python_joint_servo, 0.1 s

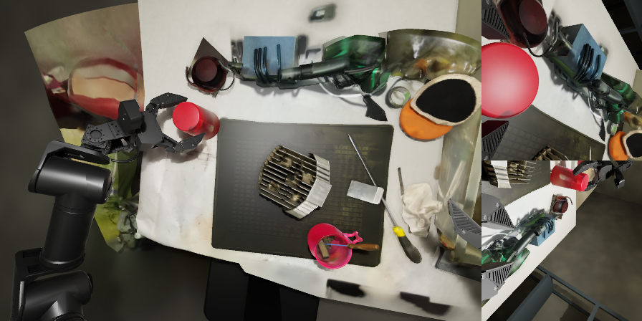R joints 7 -23 -34 -142 -2 36 78, 433 -257 312, 65 67 -35, 75 -52 40, 45. L joints -19 57 -13 -97 28 36 -52, 526 280 111, 44 -61 -66, -81 -58 0, 100. Camera 453 75 713, -5 11 -99, 15 -98 -12
right.servo_j([0.115, -0.405, -0.595, -2.474, -0.027, 0.629, 1.365])
right.gripper.move(0.045)
left.servo_j([-0.324, 0.998, -0.229, -1.701, 0.486, 0.623, -0.909])
left.gripper.move(0.100)

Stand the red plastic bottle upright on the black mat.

right.gripper.move(0.044)
left.servo_j([-0.322, 0.998, -0.228, -1.702, 0.487, 0.623, -0.909])
left.gripper.move(0.096)
